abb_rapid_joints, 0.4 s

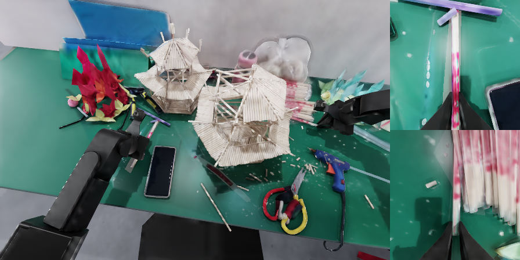R joints -27 48 26 -63 -4 65 26, 543 -433 14, 25 16 -95, 92 -36 18, 9. L joints -1 -21 -15 104 20 -1 -72, 468 203 13, 38 -14 -91, -35 -94 0, 8. Torso joints 69. Base. Camera 217 26 550, 50 0 -87, -1 -100 0
T_ROB_R: MoveAbsJ [-27.5,48.3,25.6,-62.6,-3.6,64.9,25.9], vmax, fine, tool0;
T_ROB_R: g_MoveTo 8.7;
T_ROB_L: MoveAbsJ [-1.3,-21.0,-15.1,103.5,20.2,-1.5,-72.1], vmax, fine, tool0;
T_ROB_L: g_MoveTo 8.2;
Set_torso [69.1];
Set_base [0.0,0.0,0.0];

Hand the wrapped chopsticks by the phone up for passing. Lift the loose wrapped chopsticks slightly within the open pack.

T_ROB_R: MoveAbsJ [-27.5,48.2,25.6,-62.6,-3.6,64.7,26.0], vmax, fine, tool0;
T_ROB_R: g_MoveTo 0.0;
T_ROB_L: g_MoveTo 0.0;
